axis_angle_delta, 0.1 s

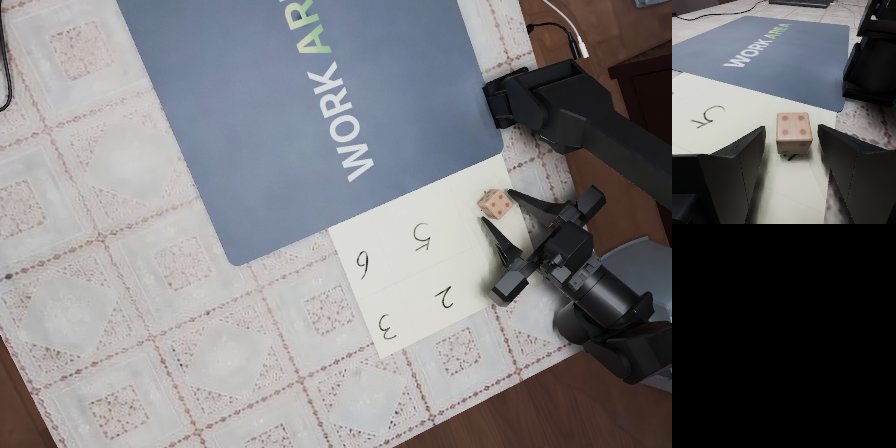R 77 127 27, 29 -81 -50, -94 -35 2, 48. Camera 427 -85 748, -18 18 -97, -89 38 24

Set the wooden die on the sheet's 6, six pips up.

position: 0.1 0.1 1.2; rotation: -0.02 1.00 0.09 10.5; gripper: 6.4
